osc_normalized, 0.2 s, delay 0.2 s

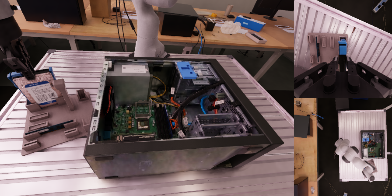R 547 -14 162, -1 1 -100, -38 -93 0, 21. Camera 586 472 445, -56 -40 -72, -65 75 9

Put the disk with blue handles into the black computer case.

[0.005, 0.001, 0.063, 0.000, 0.000, 0.000, 1.00]
